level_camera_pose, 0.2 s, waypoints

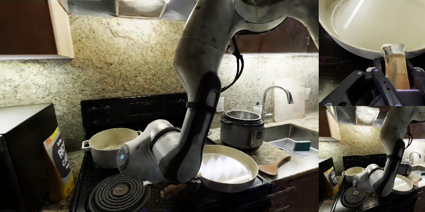R 125 432 508, 66 60 46, 57 0 -82, 37. Camera 534, -1 26 97, 100 3 0
R531608377566560546557500418037

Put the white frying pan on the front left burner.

R533596374563560549561500421001
